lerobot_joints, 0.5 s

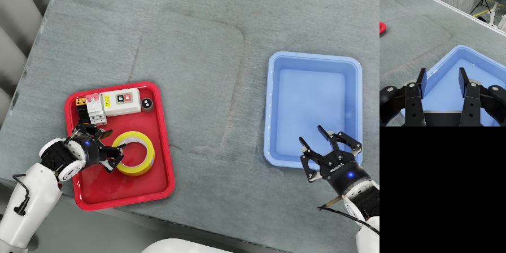R joints -8 -33 16 -96 58 -28 22, 440 -202 179, 69 61 -41, 70 -70 13, 47. L joints 7 32 -5 -108 -56 -19 -58, 339 255 89, 50 -32 -80, 55 84 0, 48. Camera 118 9 1237, 25 6 -97, 24 -97 0
{"right_j1.pos": -8.5, "right_j2.pos": -32.9, "right_j3.pos": 16.1, "right_j4.pos": -96.4, "right_j5.pos": 58.0, "right_j6.pos": -28.1, "right_j7.pos": 22.4, "right_grip.pos": 54, "left_j1.pos": 6.8, "left_j2.pos": 31.5, "left_j3.pos": -5.4, "left_j4.pos": -108.3, "left_j5.pos": -55.9, "left_j6.pos": -19.2, "left_j7.pos": -57.9, "left_grip.pos": 54}

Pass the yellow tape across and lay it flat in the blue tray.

{"right_j1.pos": -8.5, "right_j2.pos": -32.9, "right_j3.pos": 16.1, "right_j4.pos": -96.4, "right_j5.pos": 58.0, "right_j6.pos": -28.1, "right_j7.pos": 22.4, "right_grip.pos": 52, "left_j1.pos": 3.4, "left_j2.pos": 31.1, "left_j3.pos": -7.2, "left_j4.pos": -104.0, "left_j5.pos": -56.0, "left_j6.pos": -22.2, "left_j7.pos": -55.4, "left_grip.pos": 54}
